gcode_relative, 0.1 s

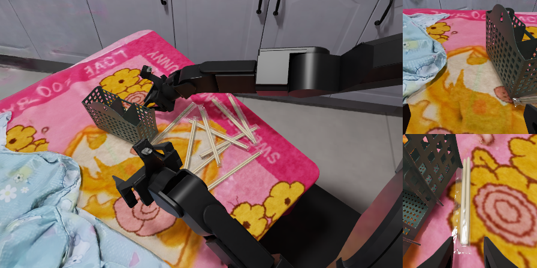R 638 41 30, 61 51 -61, 60 -80 -7, 26. L 442 236 149, 93 1 -36, 0 -100 -3, 99. Camera 114 388 739, 38 -43 -82, -75 -66 0

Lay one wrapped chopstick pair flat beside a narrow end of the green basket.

T1 G91 G1 X3.0 Y1.1 Z-2.6 A0.0 B0.0 C0.0 S27.5
